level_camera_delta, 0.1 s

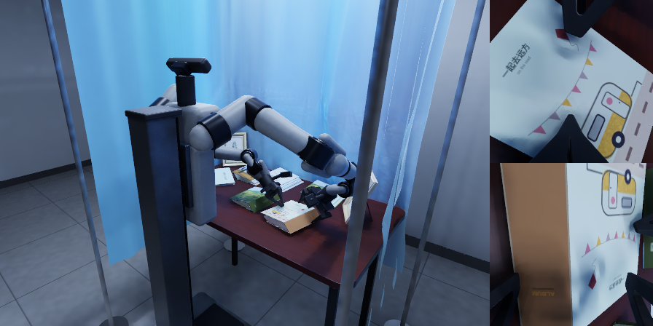R 245 576 1026, -54 78 30, -47 -58 66, 89. L 151 578 1085, 51 67 -54, -40 -37 -84, 0. Camera 626, 0 34 94, 100 0 0

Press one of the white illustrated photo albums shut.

R502500491498499501501 L498511500499500500500
